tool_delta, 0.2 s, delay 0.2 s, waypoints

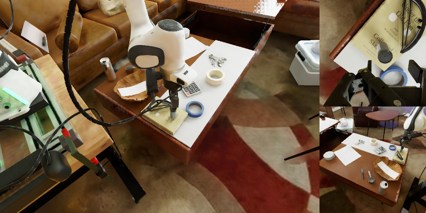R 11 556 453, -1 100 0, -9 0 100, 67. Camera 699, -7 79 61, 100 9 0

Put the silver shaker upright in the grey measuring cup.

R497497538500499500501
